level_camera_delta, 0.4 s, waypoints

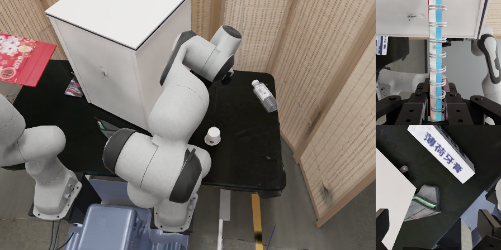R 13 870 714, -36 93 -3, 37 11 -92, 85. L -687 707 776, 98 20 -9, 20 -98 -1, 9. Camera 1200, 0 83 56, 100 0 0

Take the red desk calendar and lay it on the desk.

R486613534517434470501 L466611499502501518491
